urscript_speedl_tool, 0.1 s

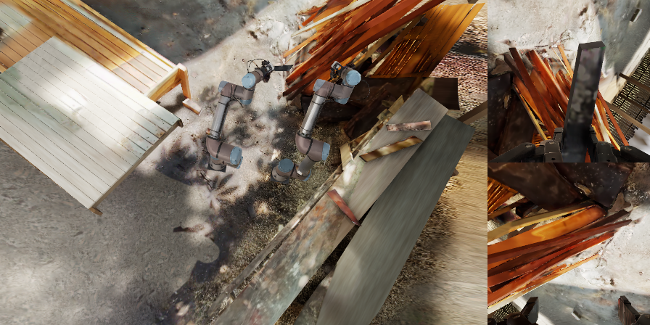R 749 1350 1213, 11 62 78, -85 46 -25, 88. L 283 1388 1210, 54 45 71, -20 -75 63, 30. Camera 1822, 7 93 36, 100 -8 0

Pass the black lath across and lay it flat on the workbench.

speedl(in_tool([-0.205, 0.186, 0.039, -0.42, -0.40, -0.76]), a=5) # right
rq_move(1) # right
speedl(in_tool([0.000, 0.000, 0.000, 0.00, 0.00, 0.00]), a=5) # left
rq_move(254) # left
